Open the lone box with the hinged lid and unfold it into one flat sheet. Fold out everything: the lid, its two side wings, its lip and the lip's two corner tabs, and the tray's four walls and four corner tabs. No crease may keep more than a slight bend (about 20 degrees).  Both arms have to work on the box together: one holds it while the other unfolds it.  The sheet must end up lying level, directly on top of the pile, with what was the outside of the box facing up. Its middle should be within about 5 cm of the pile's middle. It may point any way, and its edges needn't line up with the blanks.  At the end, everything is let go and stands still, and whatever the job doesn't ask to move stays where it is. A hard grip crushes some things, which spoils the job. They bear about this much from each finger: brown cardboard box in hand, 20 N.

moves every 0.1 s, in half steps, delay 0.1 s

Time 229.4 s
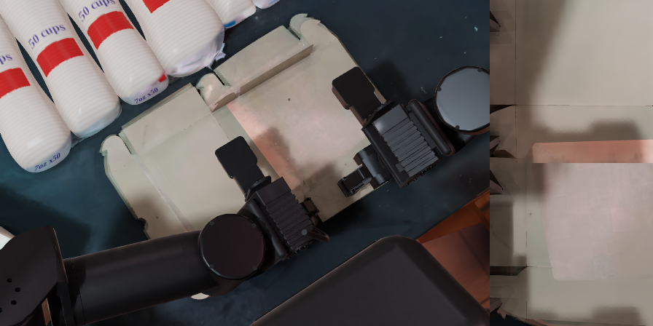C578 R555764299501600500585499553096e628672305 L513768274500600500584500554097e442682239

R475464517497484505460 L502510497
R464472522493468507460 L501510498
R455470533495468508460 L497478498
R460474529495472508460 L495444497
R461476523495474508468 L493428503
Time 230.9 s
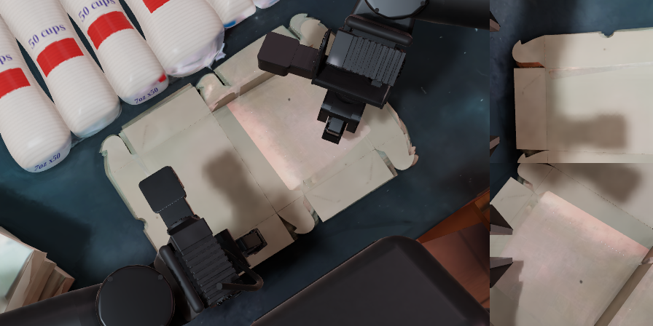C578 R536748313496599484534516593024e605672317 L493744260507600503584493554097e419664217

R463474517493474507500e453480517 L446458470
R467472521496474507500 L446460470504500498500
R465480518498478513500 L446466470505500496500
R466488516503480521500 L441470466504498493500
R471492508502484523500 L446474470503496495500
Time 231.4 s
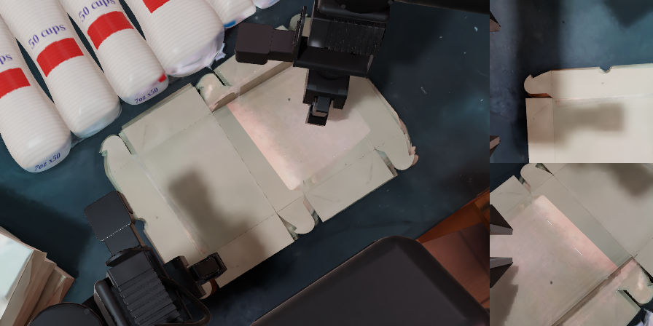C578 R529745319493598480513521597024e597668321 L480735252511599506584488552097e412654196

R477496506499484523500e532472502 L443474470505496496500
R476498508499482523500e531462504 L444472466504498493500
R484496513502482518500 L446474470503498495500
R477496514502482523500 L465486487
R469496515502478530500 L487494501
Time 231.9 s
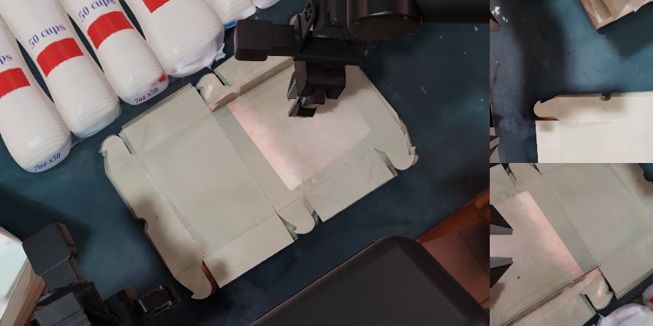C578 R521745322476595478493521598024e603665320 L468729243515599508583483552097e413650174

R470500516501476532500 L498498503
R470500516499476531500
R472502518499478531500
R470504516499478531500
R486504510499488516500
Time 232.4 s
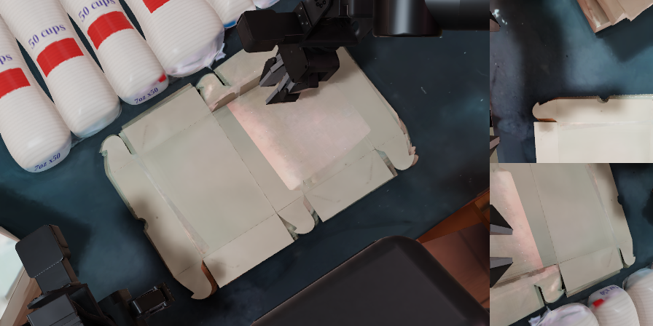C578 R512745327455585472467513594024e609665318 L467729243515599508583483553097e413650172

R487504508500490514500
R477498509500486522500
R482502510498486518500
R489502502499492509500
R486498503499494509500
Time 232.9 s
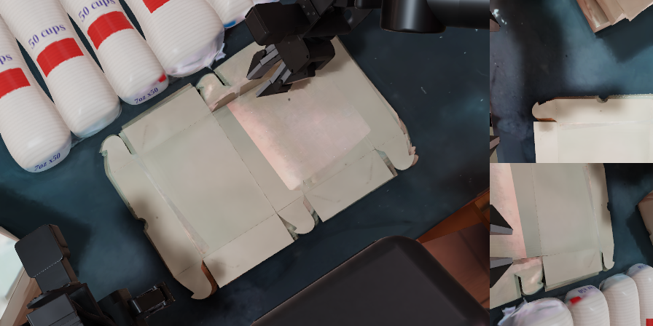C578 R508747330446578467455506589024e609668317 L467729244515599508583483553097e413650172

R486496503500492512500
R487498506500492512500
R485496505498492511500
R485496505498492511500
R485496505500492512500
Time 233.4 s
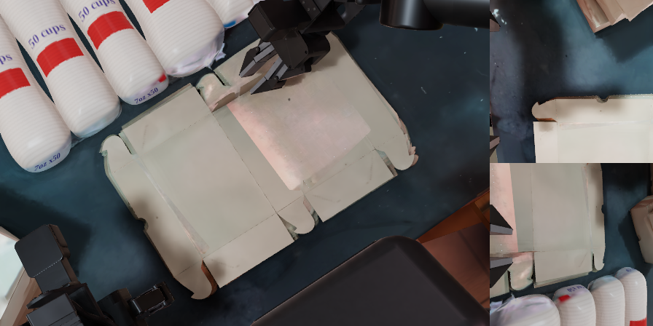C578 R505747331441572463448502586024e608670317 L467729244515599508583483553097e413650172

R491496503500496507500
R494496501
R496494499
R494494498
R494492498
R496492499
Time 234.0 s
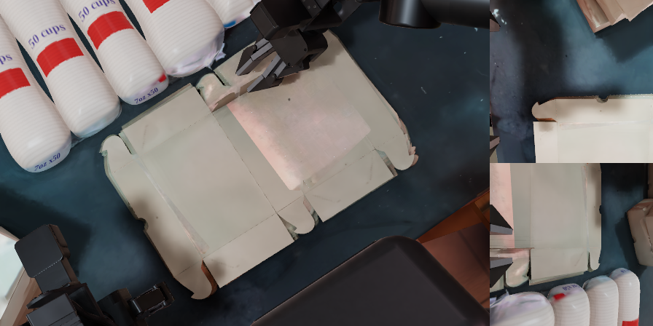C578 R504747332440570462447500585024e607671317 L467729244515599508583483553097e413650172

R498494499
R498496499
hold
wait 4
R491522496
R484538492
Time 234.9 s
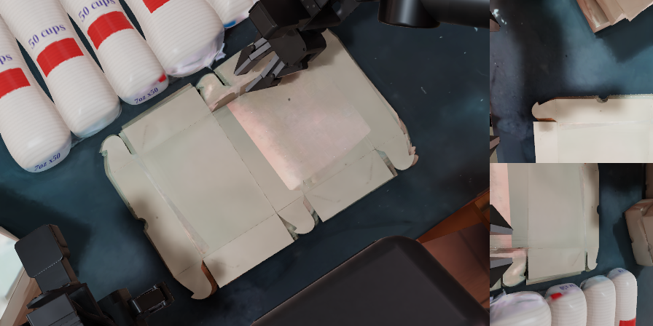C578 R503747332439570462447500585024e606672317 L467729244515599508583483553097e413650172

R481546485
R485540486
R488532490
R495520492
R497516493
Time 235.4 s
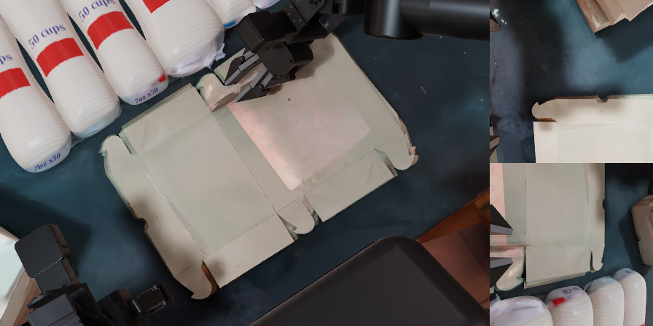C578 R499755330439570462447500585024e601676317 L467729244515599508583483553097e413650172

R496518495
R496520495
R497518493
R497518493
R497518493
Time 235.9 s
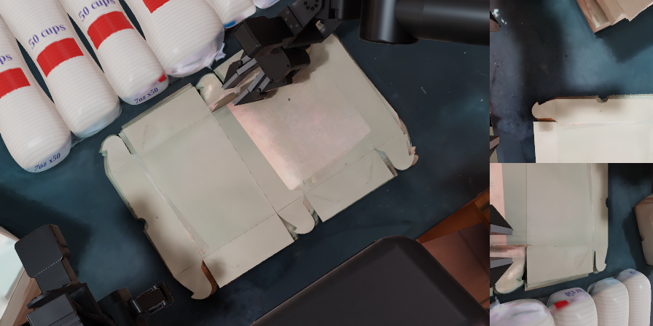C578 R499758329439570462447500585024e600677316 L467729244515599508583483553097e413650172

R496516495
R498510496501500498481
R501506496500500500481
R501504496500500500488
R501504498
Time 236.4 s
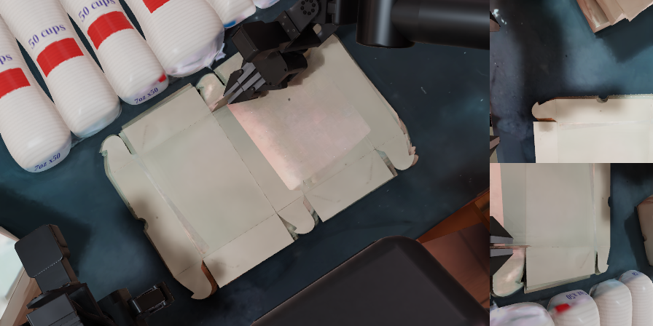C578 R498759329439570462447500585004e599678316 L467729244515599508583483553097e413650172

R503504499
R503504499
R503504499
R501504498
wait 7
R500472500
R500440500
R497396505506498506500
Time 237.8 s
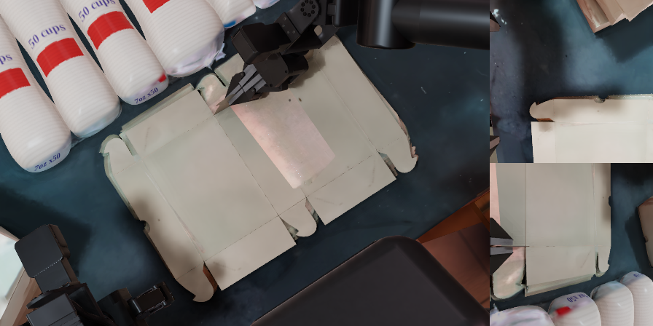C578 R499758328441571462447501585002e600677316 L467729244515599508583483553097e413650172

R493370510512500510500
R495362508516500513500
R494362506517500514500e552458493
R495364504521500516500e551464491
R497364501522500517500
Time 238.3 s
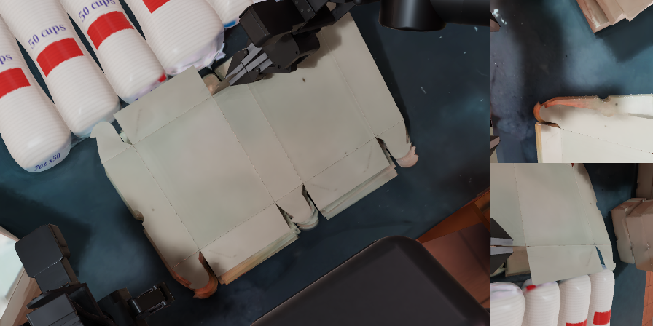C578 R499730328436571469447489584002e611666317 L467729244515599508583483553097e413650172

R502372501524500518500
R502372501527498520500
R504390498529500519500
R504400498530500520500
R505432496534498522500
